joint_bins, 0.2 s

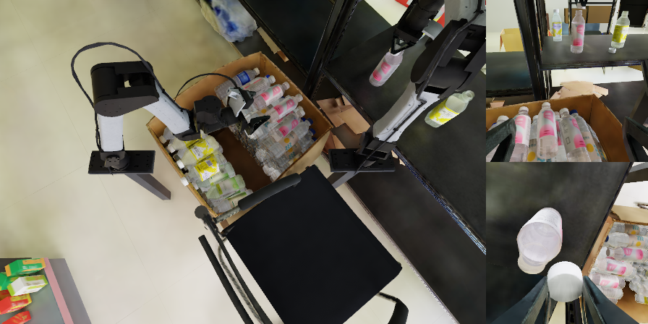R joints -14 99 98 -91 0 114, 293 -474 195, -2 0 -100, -78 62 2, 30. L joints -75 114 37 68 -11 -2, 151 -55 98, 42 -89 -15, -90 -43 2, 95. Camera -291 2 829, 33 -1 -94, -1 -100 0

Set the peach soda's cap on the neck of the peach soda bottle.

125 131 132 128 128 125 67 128 128 128 128 127 129 250
